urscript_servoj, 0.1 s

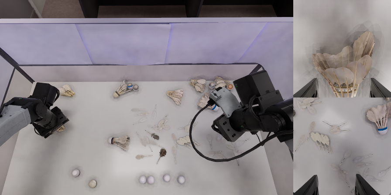R joints 20 92 91 -73 -6 -16, 313 -238 210, 23 19 -96, 60 -80 -2, 42. L joints -7 112 75 -49 -6 -49, 366 346 22, 7 10 -99, 68 -73 -2, 56. Camera 142 -10 763, 43 -1 -90, -1 -100 0
servoj([0.3469, 1.6009, 1.5907, -1.2821, -0.1003, -0.2766]) # right
rq_move(146) # right
servoj([-0.1149, 1.9536, 1.3045, -0.8560, -0.1005, -0.8596]) # left
rq_move(110) # left

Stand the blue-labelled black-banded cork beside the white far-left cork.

servoj([-0.1195, 1.9522, 1.3015, -0.8562, -0.1095, -0.8637]) # left
rq_move(127) # left
